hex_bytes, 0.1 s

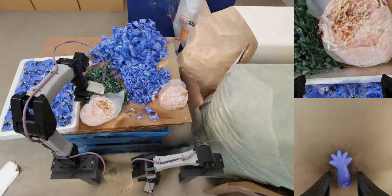R 69 1319 181, 0 100 1, -95 0 33, 30. L -283 723 499, 2 99 15, -5 15 -99, 88. Camera 1335, 2 83 55, 100 -3 0

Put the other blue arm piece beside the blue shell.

7FA7EF80C81E7F5803BB480080080080080080000B
